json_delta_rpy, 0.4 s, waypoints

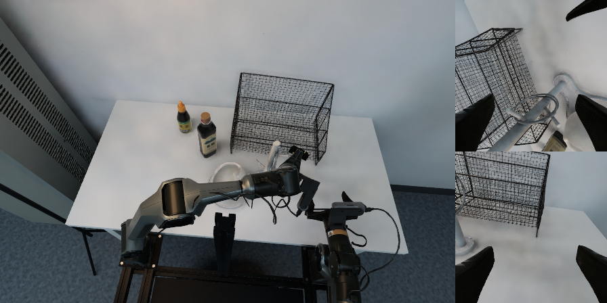R 183 -293 149, 95 -1 -30, 4 -99 13, 100. L 236 -160 209, 56 -21 -80, -70 39 -60, 99. Camera -148 16 939, 51 3 -86, 8 -100 2

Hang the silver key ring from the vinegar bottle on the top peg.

{"right": {"position": {"x": 0.0, "y": 0.0, "z": 0.1}}, "left": {"position": {"x": -6.3, "y": -4.9, "z": 11.0}, "rotation": {"roll": -0.7, "pitch": -0.2, "yaw": 0.2}}}
